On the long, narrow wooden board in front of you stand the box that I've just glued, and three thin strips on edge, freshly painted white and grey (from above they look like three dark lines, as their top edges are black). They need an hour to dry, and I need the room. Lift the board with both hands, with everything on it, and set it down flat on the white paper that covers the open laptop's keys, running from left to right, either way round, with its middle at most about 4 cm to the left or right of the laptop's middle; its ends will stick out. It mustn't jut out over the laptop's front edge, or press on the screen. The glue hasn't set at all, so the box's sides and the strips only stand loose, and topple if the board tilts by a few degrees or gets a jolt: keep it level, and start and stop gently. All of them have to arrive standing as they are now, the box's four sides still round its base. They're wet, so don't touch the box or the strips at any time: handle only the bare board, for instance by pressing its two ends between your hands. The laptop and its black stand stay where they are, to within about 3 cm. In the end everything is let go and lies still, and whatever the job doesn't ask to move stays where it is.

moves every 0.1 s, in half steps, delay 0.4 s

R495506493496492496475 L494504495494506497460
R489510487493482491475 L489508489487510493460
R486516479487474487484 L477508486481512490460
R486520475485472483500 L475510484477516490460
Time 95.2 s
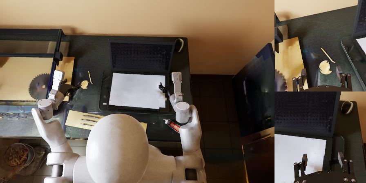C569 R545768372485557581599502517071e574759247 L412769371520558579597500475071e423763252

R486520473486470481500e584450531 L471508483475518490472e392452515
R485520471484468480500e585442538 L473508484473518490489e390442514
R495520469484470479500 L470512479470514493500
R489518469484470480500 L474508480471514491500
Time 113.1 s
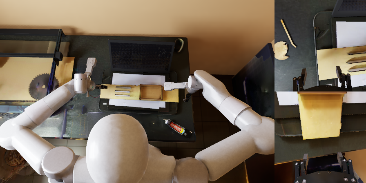C569 R572785363497598517501483598068e610684289 L447782368514593534599487495069e380715292

hold
hold
hold
hold
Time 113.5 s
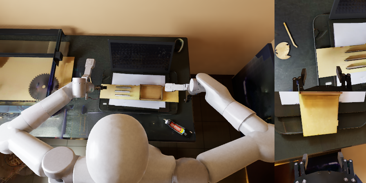C569 R573782362497597522502478597069e613684284 L447779367515591539599487493070e378714289

hold
hold
hold
hold
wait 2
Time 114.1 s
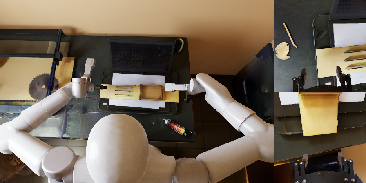C569 R573782362497597522502478597069e613684284 L447778367515591539599487493070e378714289

hold
hold
hold
hold
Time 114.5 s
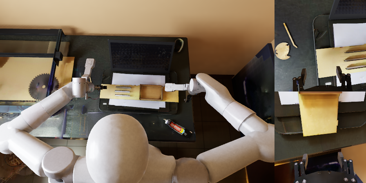C569 R573782362497597522502478597069e613684284 L447778367515591539599487493070e378713289

done
